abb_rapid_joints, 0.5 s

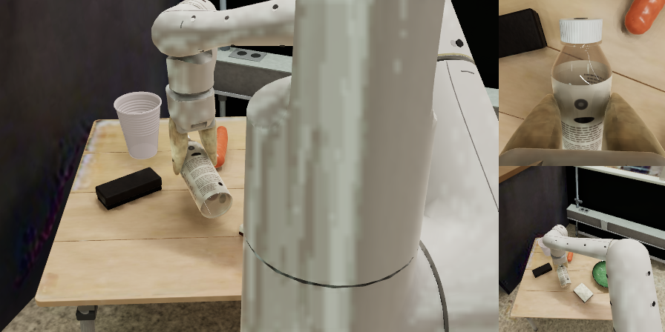R joints 8 55 56 68 -44 79 -136, 616 107 82, -1 0 -100, 31 -95 0, 66. Camera -379 105 737, 83 -8 -55, -10 -99 0
MoveAbsJ [7.7,55.0,56.0,67.9,-43.9,79.1,-136.4], vmax, fine, tool0;
g_MoveTo 66.2;

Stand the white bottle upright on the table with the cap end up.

MoveAbsJ [-2.9,45.5,64.5,88.8,-61.0,58.4,-126.3], vmax, fine, tool0;
g_MoveTo 25.5;
